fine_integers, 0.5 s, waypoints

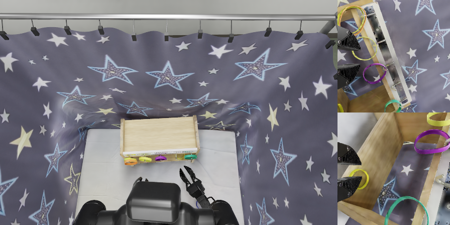R 245 -129 195, 82 42 -38, 52 -83 21, 20. L 180 86 281, 90 -34 25, -22 -88 -41, 24. Camera 65 -43 1498, 37 -1 -93, -2 -100 0
24500,-12881,19548,-23457,-8675,-16683,2000,18038,8623,28105,-17380,7348,-24389,2392

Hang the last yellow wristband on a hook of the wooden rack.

29328,-11366,16148,-24078,-6703,-14142,1969,18020,8666,28061,-17405,7305,-24399,2381
